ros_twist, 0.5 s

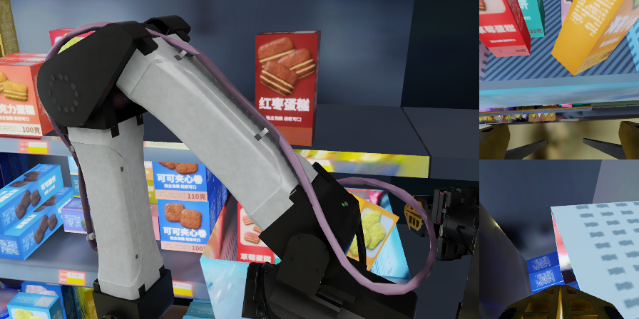R 251 -162 139, 79 57 -22, -28 3 -96, 0. L 67 0 92, 74 -2 -67, -4 -100 0, 80. Camera -406 -3 479, 91 16 -38, 17 -99 -1

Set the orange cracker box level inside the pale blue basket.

right_twist: {linear: {x: 0.000, y: 0.000, z: 0.000}, angular: {x: 0.00, y: 0.00, z: 0.00}}
right_gripper: {position: 0.000}
left_twist: {linear: {x: 0.001, y: -0.001, z: 0.000}, angular: {x: 0.00, y: 0.01, z: 0.00}}
left_gripper: {position: 0.080}
